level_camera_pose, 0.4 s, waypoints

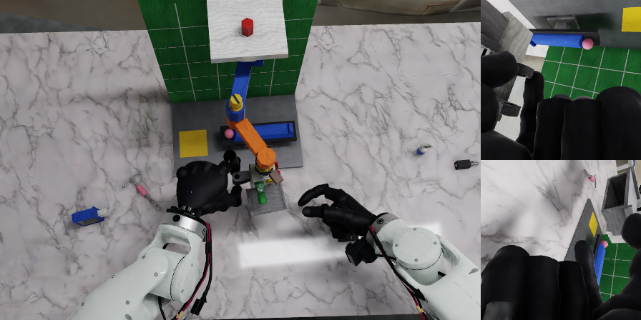R 133 1006 202, -99 -10 11, 4 -87 -49, 41, tips -23 -130 200, -11 -178 196, -30 -137 94, -13 -136 82, 2 -128 80. L -5 964 253, 74 65 16, -18 -4 98, 16, tips -27 154 183, -18 167 177, -29 139 86, -18 136 76, 1 130 70. Camera 1124, 0 96 29, 100 0 0
R533752301401490511504413451041t500500500i500500500m500500500r500500500l500500500 L499741313574565516482496598016t500500500i500500500m500500500r500500500l500500500

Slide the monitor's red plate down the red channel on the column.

R538754300401495490510426433048t498503501i498497501 L499741313574565516482496598000
